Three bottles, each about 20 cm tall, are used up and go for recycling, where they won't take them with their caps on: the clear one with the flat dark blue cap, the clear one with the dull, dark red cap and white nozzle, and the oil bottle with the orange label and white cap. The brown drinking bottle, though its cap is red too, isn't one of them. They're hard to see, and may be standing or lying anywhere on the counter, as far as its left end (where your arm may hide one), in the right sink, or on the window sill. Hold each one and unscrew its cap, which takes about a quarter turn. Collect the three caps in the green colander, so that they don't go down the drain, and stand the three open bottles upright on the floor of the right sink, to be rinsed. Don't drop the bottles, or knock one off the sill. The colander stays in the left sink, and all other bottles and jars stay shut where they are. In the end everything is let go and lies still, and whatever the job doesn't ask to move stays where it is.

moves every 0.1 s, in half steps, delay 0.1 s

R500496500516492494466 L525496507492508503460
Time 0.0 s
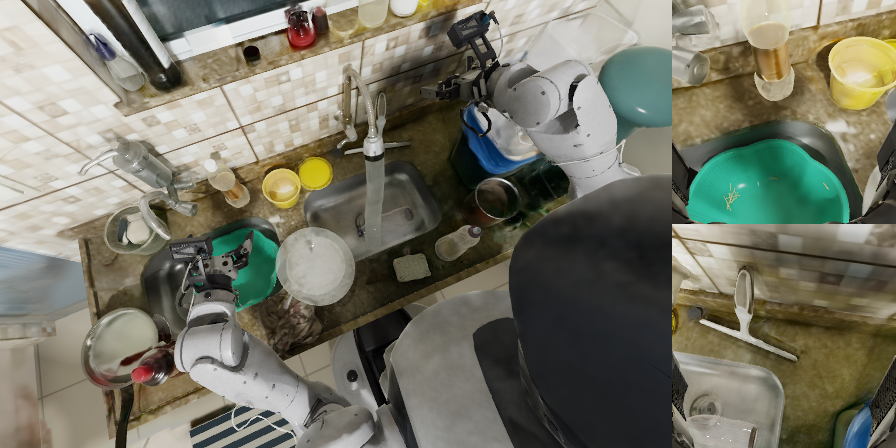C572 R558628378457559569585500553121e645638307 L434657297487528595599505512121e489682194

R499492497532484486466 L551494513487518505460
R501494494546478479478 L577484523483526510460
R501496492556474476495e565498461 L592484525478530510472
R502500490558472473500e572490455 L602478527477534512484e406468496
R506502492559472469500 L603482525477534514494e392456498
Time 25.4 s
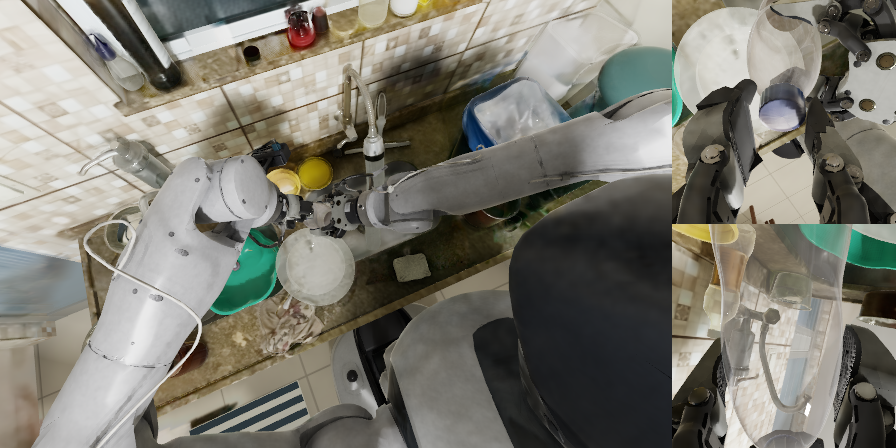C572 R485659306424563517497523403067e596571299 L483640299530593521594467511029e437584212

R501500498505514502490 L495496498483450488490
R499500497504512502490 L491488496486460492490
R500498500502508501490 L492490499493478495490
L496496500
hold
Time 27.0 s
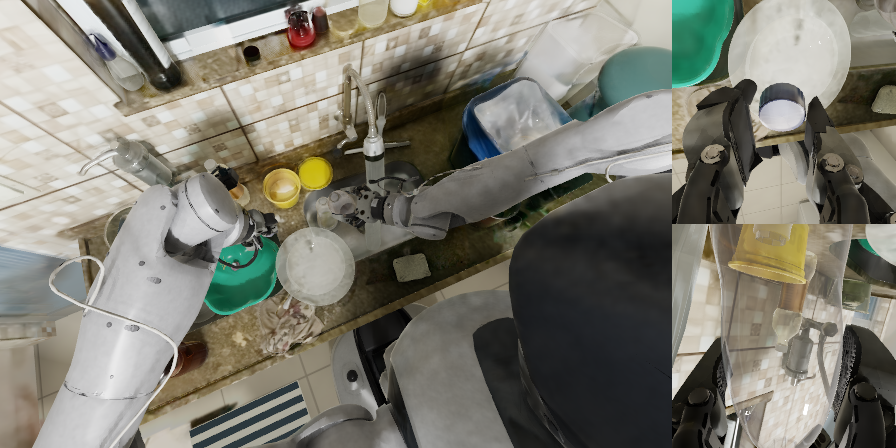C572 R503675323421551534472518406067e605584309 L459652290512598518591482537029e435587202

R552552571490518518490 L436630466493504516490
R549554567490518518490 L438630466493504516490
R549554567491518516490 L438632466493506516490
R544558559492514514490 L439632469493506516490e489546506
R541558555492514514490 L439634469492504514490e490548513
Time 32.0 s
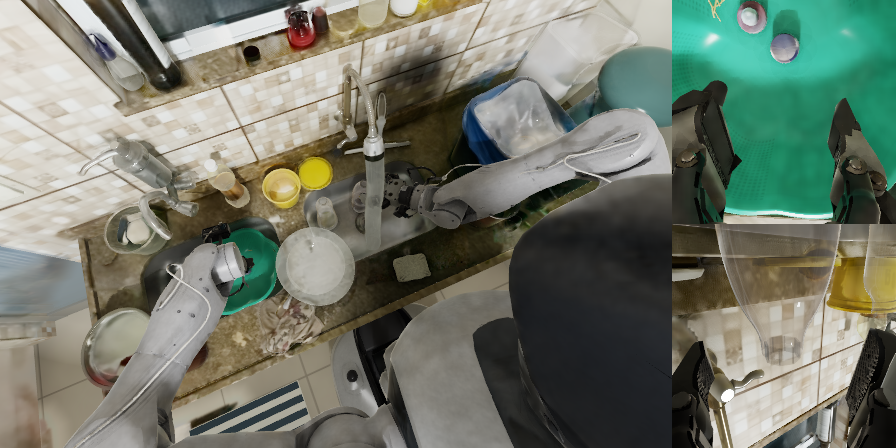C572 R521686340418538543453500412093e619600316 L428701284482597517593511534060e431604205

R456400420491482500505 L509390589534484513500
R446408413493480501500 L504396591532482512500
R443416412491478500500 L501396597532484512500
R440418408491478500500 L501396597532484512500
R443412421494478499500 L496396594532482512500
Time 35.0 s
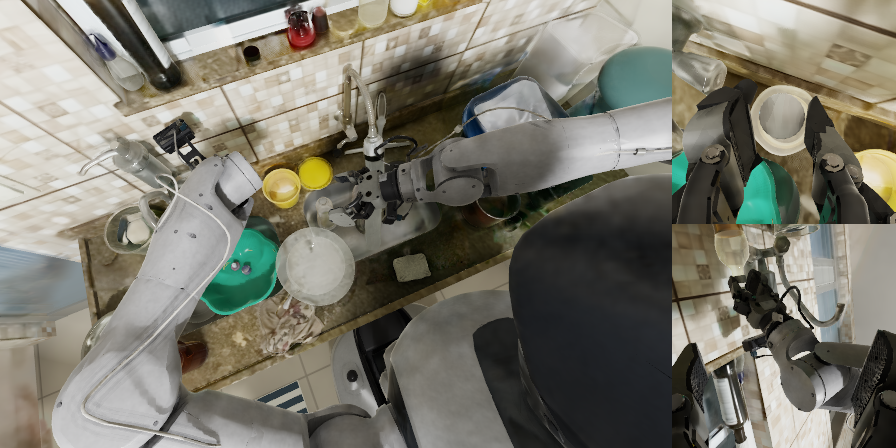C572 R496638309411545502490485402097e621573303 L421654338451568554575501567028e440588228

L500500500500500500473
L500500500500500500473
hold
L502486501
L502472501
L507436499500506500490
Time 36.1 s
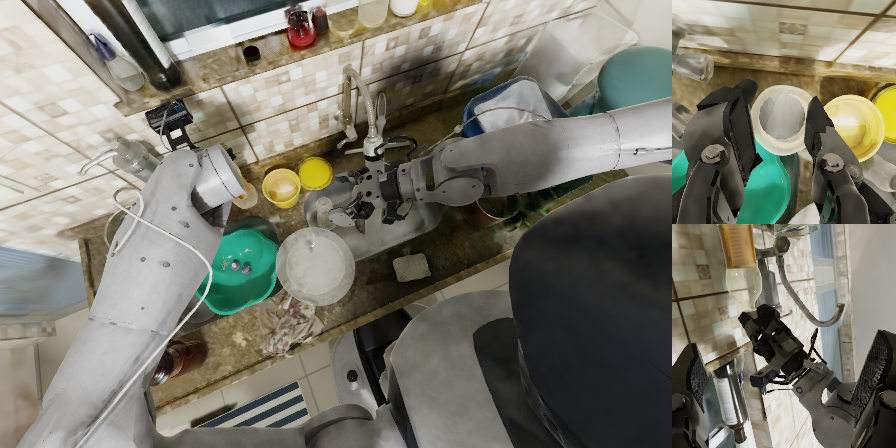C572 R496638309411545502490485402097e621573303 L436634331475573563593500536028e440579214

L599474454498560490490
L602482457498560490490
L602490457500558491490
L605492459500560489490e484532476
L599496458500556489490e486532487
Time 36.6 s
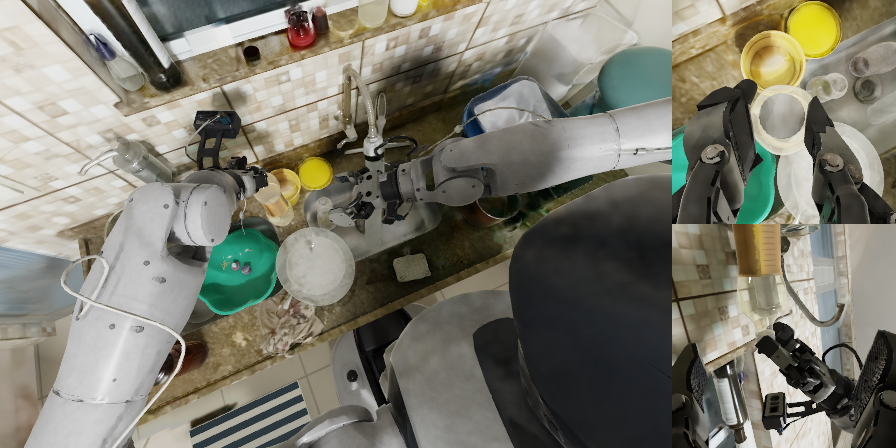C572 R496638309411545502490485402097e621573303 L464631318520576562598491480028e437582202

L593498462500552489490
L575498467501542492490
L559498475501532494490
L532498488500516496490
L510498498
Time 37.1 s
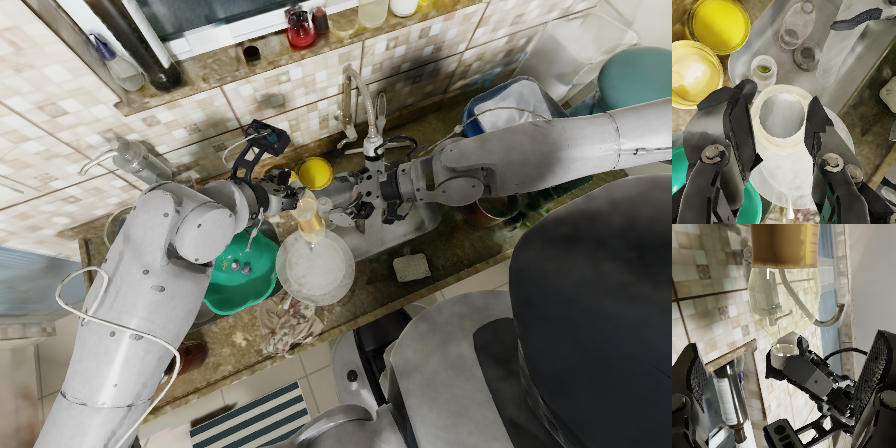C572 R496638309411545502490485402097e620573303 L481631310544574551585485449028e435585201

hold
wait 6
R472512499
R444526498498500499500
R433534493
R435534494
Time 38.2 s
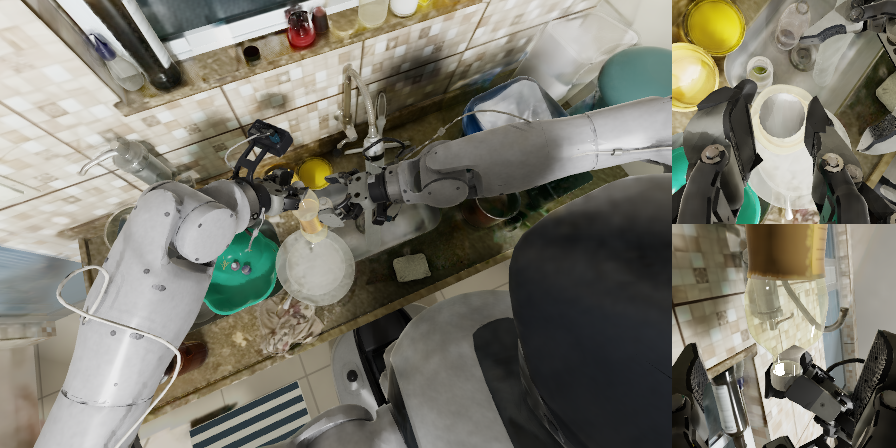C572 R487642309411545502490484402097e613575305 L481631310544573552585485449028e435585201

R448528495
R460524496
R475516498498500499482
R484510497498500499482
R492506499500500500460
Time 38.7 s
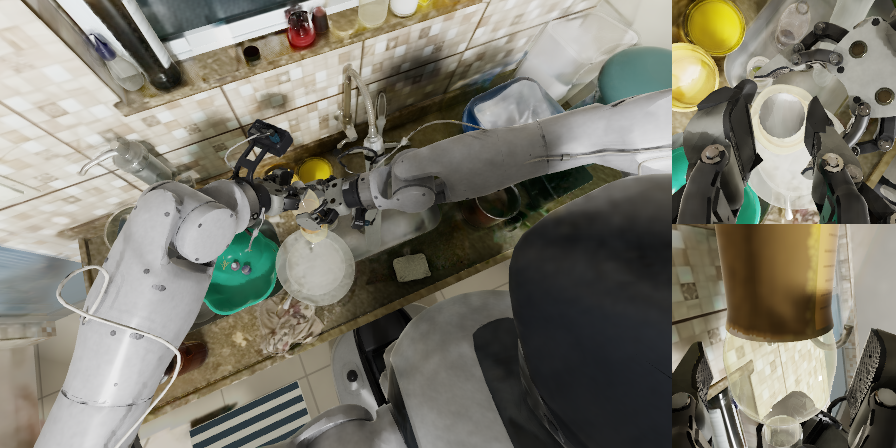C572 R478647308411545501490484402082e603579306 L481631310544573552585485449028e435585201

R496504498500500500460
R498502499501508498460 L500500500498486504490
R500502500502518496460 L500500500498472505490
R500500500502526495460 L501498498498458510490
R502500501502532495490 L499498497495448511490
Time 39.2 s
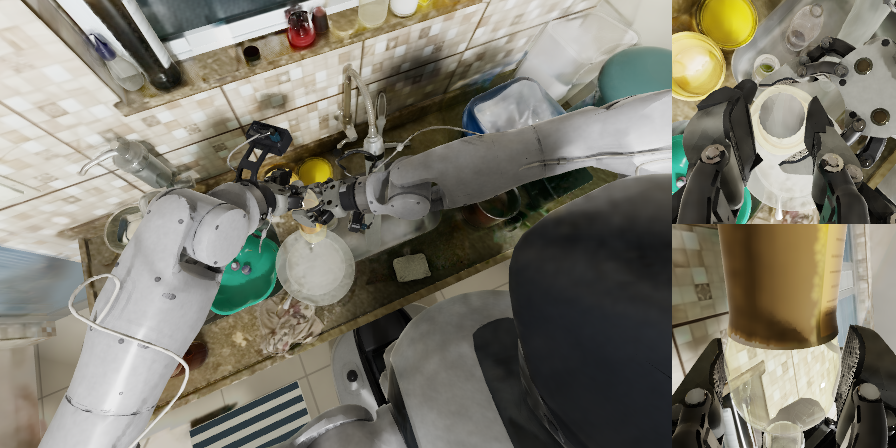C572 R477647309413547514477485404071e600578305 L480631311530576558594487469028e436583201

R503500499503536493490 L499498497495444511490
R504502502503538493490 L499500497494442513490e514472532
R504502502505538493490 L501500498494442513490e520466548
R505504504504538491490 L503502499493442510490
R504504502503532493490 L501496498493452510490
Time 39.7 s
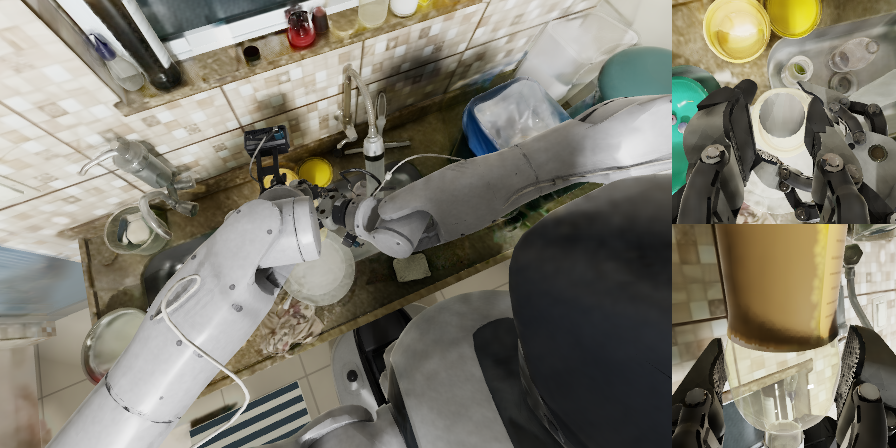C572 R479648310427552544444490418071e592577302 L480630311488579560597496525028e442574207

R500498504503528497490 L500488500493460510490
R496498500501514498490e474484475 L496488500496478509490e579410504
R493496497e486476477 L489490500499492506490e535464496
R496490505 L494500499
R498494504
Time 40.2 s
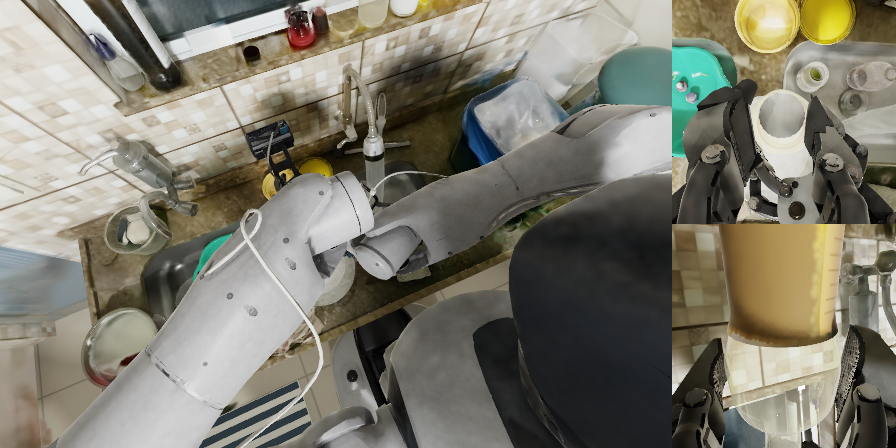C572 R479648310434553553434493425071e586576299 L480629311475580554591500542028e454560212

R499496502
R499496502
R499496502
R499496502
hold
hold
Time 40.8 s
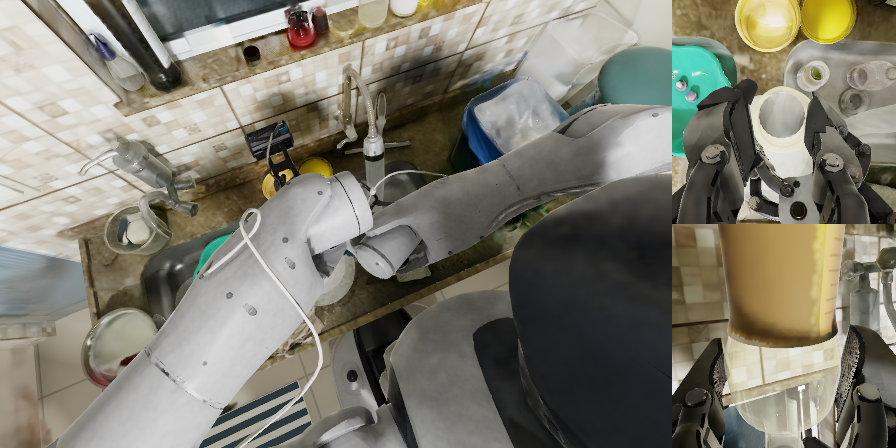C572 R479647310434553553434493425071e586576299 L480629311475580554591500542028e454560211

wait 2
R499510497 L498482504
R500518496 L498468505
R528538501501502498490e495492491 L484460506499502502490
R553552508503504497490e504486491 L471466502497506501490e533468469
R597548527510508493490 L446518489491508500490e512486468
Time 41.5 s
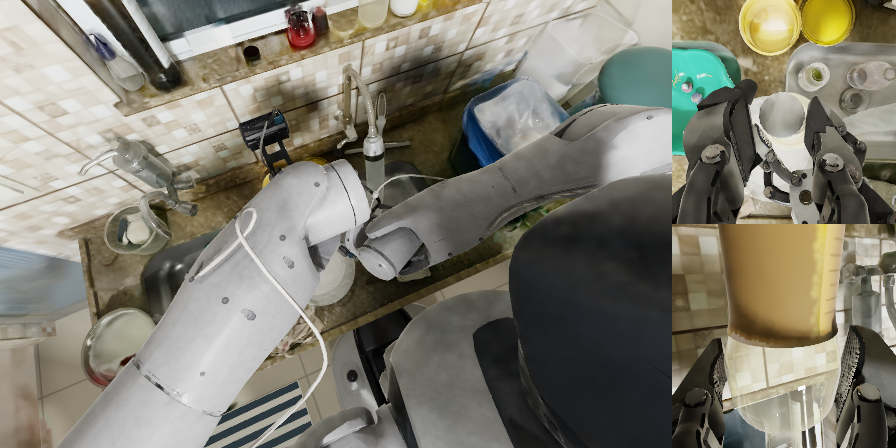C572 R483653311434552555433493426071e588575299 L477623313477581554592501538028e455558209

R627540540510512493490 L424568473487510501490
R636542548509518495490 L424612465483510499490
R630550546509518495490e537488505 L427626462481510498490
R622560545504518495490e523492501 L433632460481512498490
R616556549507518494490 L430630461481512498490
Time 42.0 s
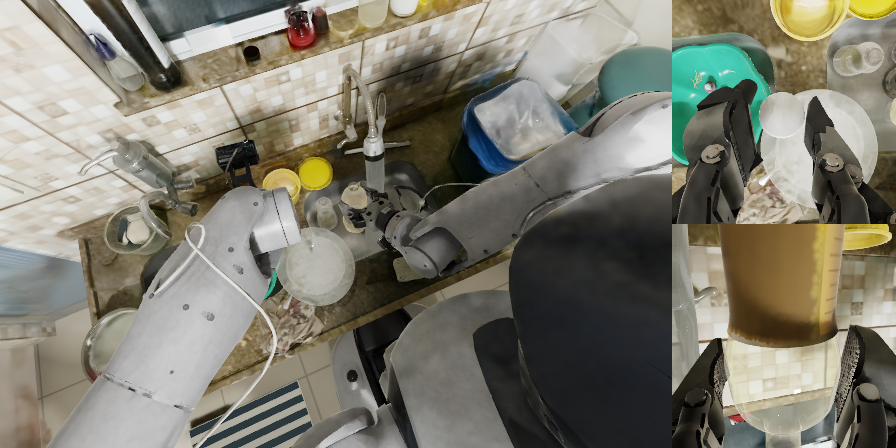C572 R514664322444548567423501436070e597575302 L458647306481587546596506527028e450563206

R606552557503520497490 L433632458482512496490e452558505
R599552563501520498490 L433630460484510497490e452564505
R586546573504522500490 L437632459484510497490
R577546577504522502490 L436630461486510498490
R564548583505520504490 L436632461487510499490
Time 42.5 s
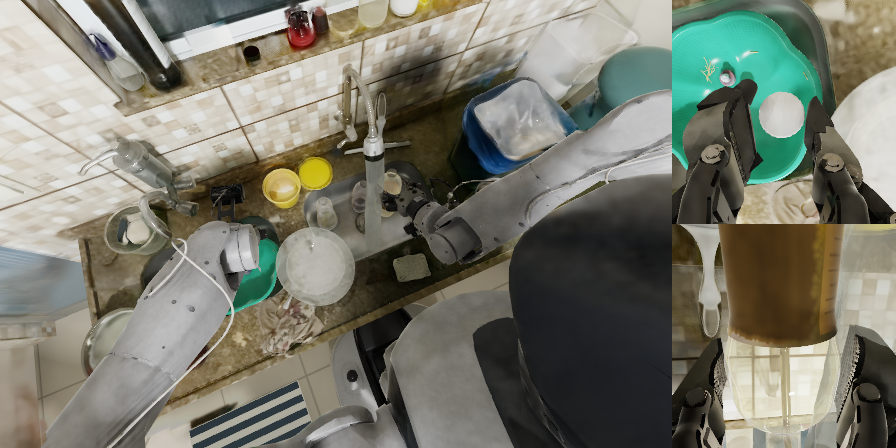C572 R537675338456545578413503450070e603581308 L441679297487592536599509514028e441577210

R557548584505522504490 L436634461487510499490e470566524
R547560573505518504490 L441638465487510499490e473576532
R536568562504514506490 L448640475490508498490
R525584537501510503490 L459636489492506499490
R512592516 L468634499494504499490
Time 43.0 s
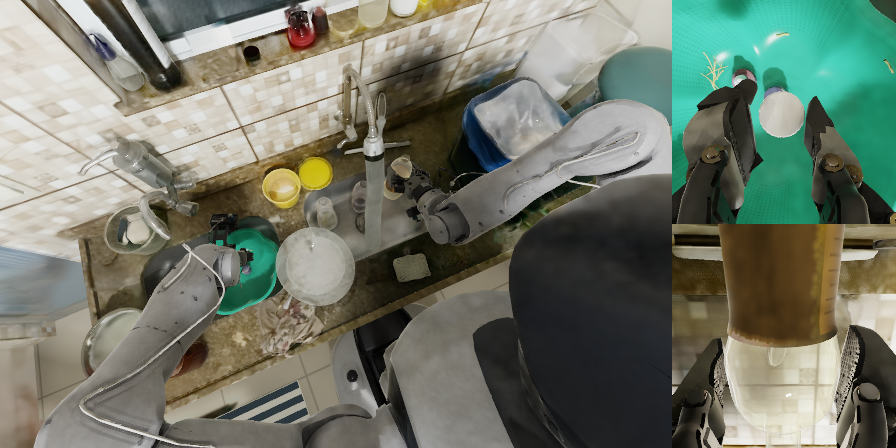C572 R547690356466539586407499463070e604594314 L426713291490595530599509504028e436593219

R504580500 L483606510e501578548
R502560496 L493582510e503568534
R499536497 L500552515
R499524497 L502534510
R498512499 L502516505
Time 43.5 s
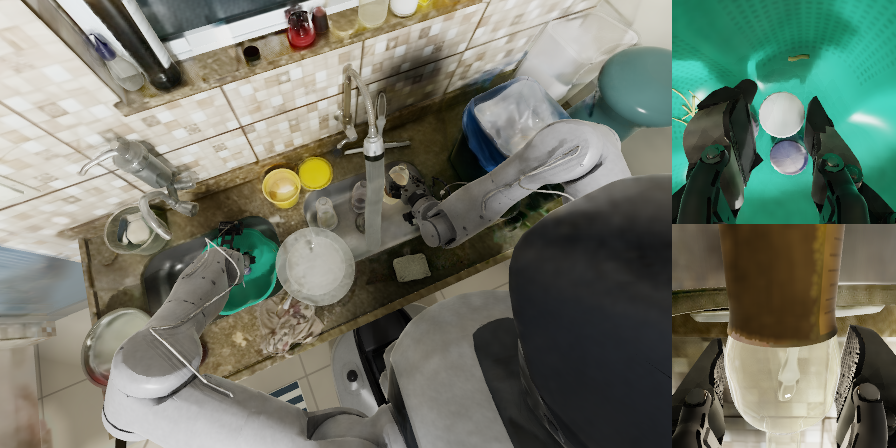C572 R547703356466540585407500463070e600606316 L423731294490595529600509503028e437606229

R498506499 L504506502
L504500502
L503498503
L503498503
hold
hold
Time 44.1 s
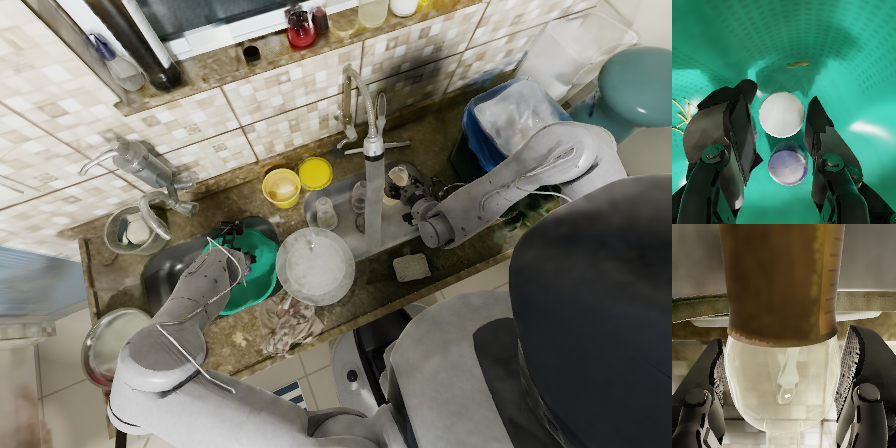C572 R547703356466540585407500463070e600607316 L423732294491595529600509503028e437607230

hold
R501504498 L502500501500500500533
R501506498 L500500500500500500533
R500508500 L500500500500500500527
R499508502 L500500500500500500508
R500510500
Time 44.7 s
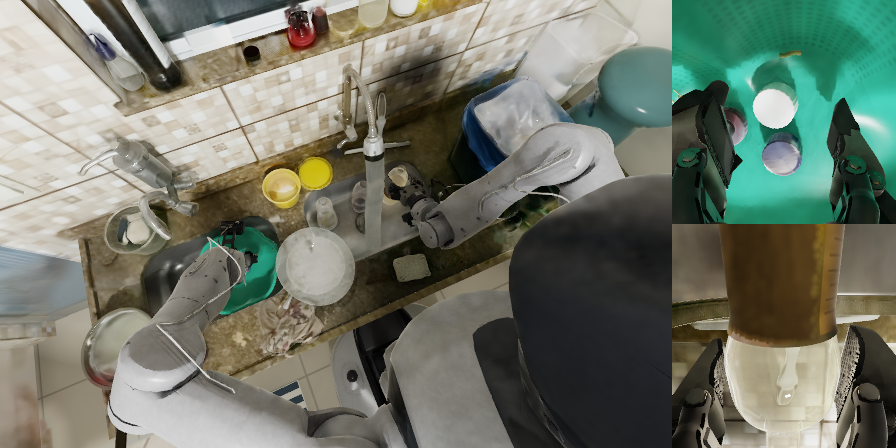C572 R547704356466539586407500463070e600608316 L423732294491595529600509503060e437607230

R500500500
R500500500500500500490
hold
hold
R500500500500500500525
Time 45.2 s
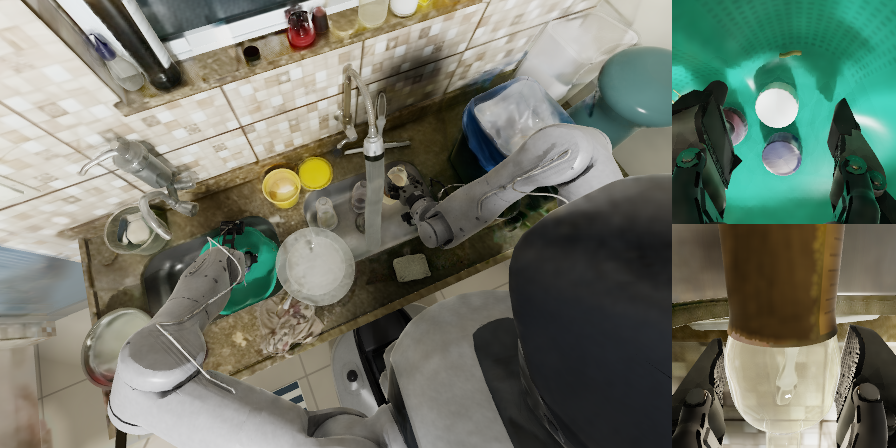C572 R547704356466538586407500463070e599608316 L423732294491595529600509503060e437607230

R500500500500500500525
R500500500500500500521
R500500500500500500505
hold
hold
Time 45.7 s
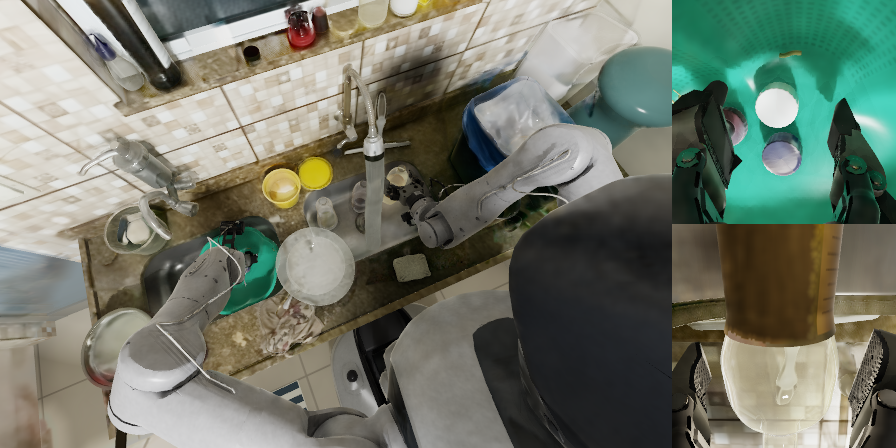C572 R547704356466538586407500463094e600607316 L423732294491595529600509503060e437606229

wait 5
R502490496 L501488498
R502478495 L502476496
R505450489 L501450492
R506426487 L501430487
R511400485 L505408485
R518384484 L509396480e485454415
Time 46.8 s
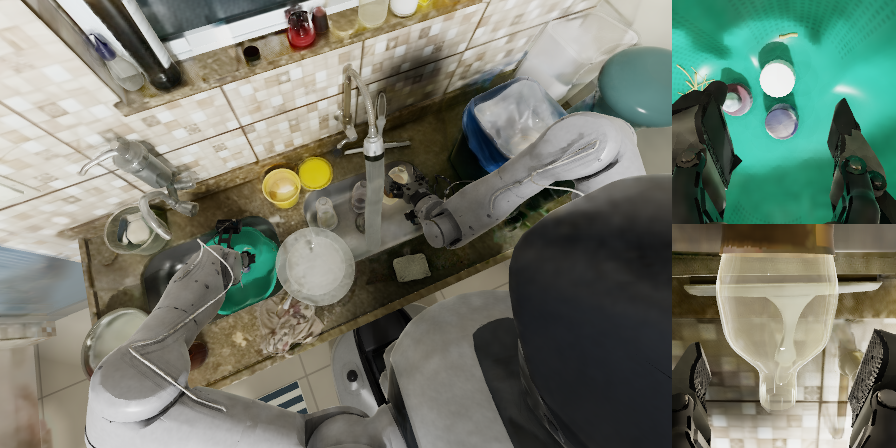C572 R548690353466539586407500463094e605596314 L424718291491596528600509503060e435599221

R534388493 L510412476e486470411
R547398503 L512430477506500501500
R551422507 L508450477
R545438507 L504462482501498498500
R526468505 L500480491
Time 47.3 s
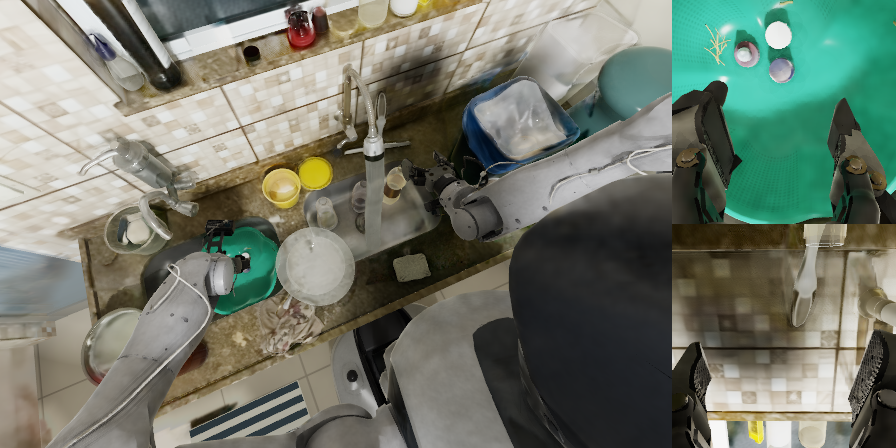C572 R558668353465539585407500462094e617577306 L426702285490595529600509503060e433593206

R510488502 L499492497
hold
R502502496
hold
hold
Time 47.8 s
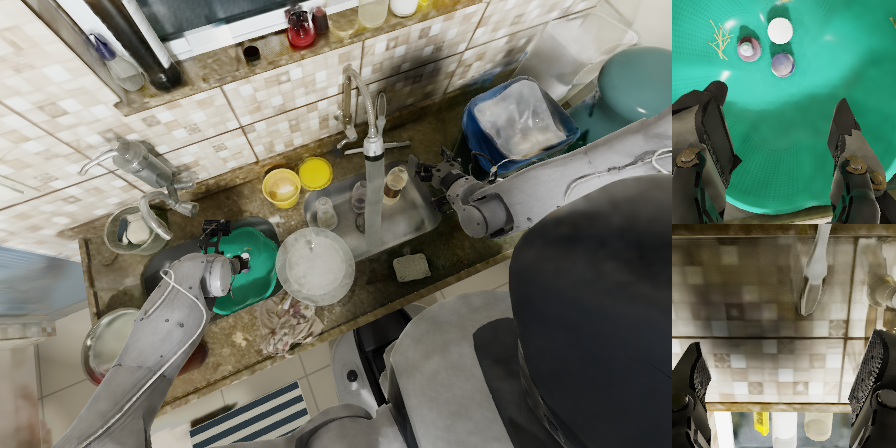C572 R559667353465538586407500463094e620574304 L426701285491595529600509504060e433593204

hold
hold
hold
hold
hold
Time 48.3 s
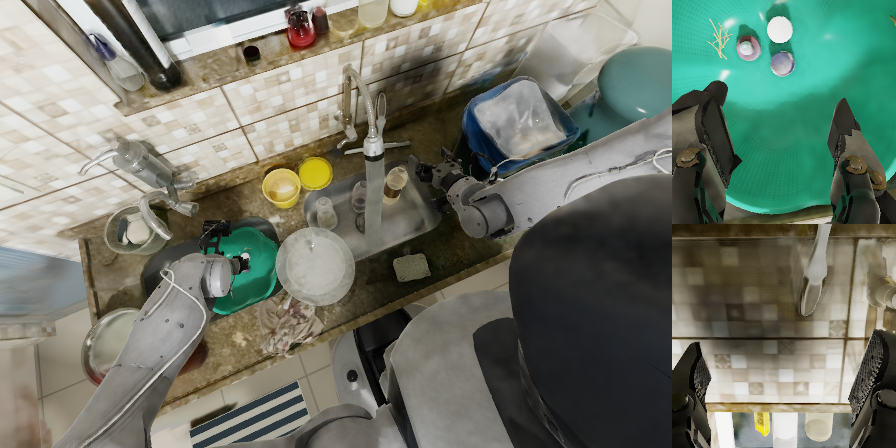C572 R559667353466538586407500463094e620574304 L426701285491595529600509504060e433593203

hold
hold
hold
hold
hold
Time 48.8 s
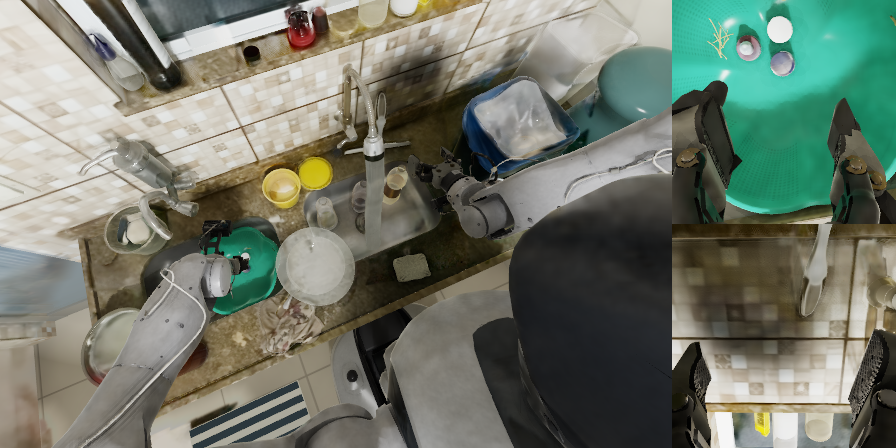C572 R559667353466538586407500463094e621574304 L426701285491595529600509504060e433593203

done
